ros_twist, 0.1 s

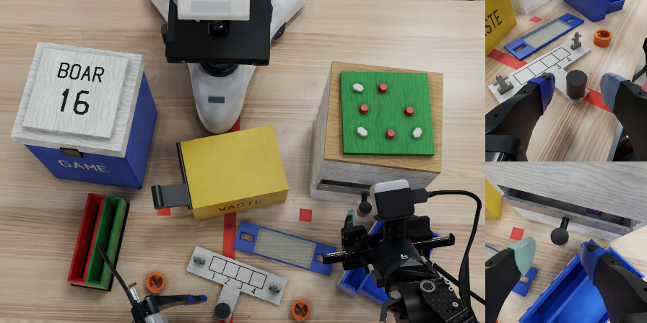R 267 -190 99, 69 13 -71, 19 -98 0, 42. L 129 23 46, 46 -86 -24, -88 -47 0, 42. Camera 58 -25 903, 33 1 -94, 4 -100 0

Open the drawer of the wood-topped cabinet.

right_twist: {linear: {x: 0.001, y: 0.006, z: -0.006}, angular: {x: 0.00, y: 0.00, z: 0.00}}
right_gripper: {position: 0.042}
left_twist: {linear: {x: 0.000, y: 0.000, z: 0.000}, angular: {x: 0.00, y: 0.00, z: 0.00}}
left_gripper: {position: 0.042}
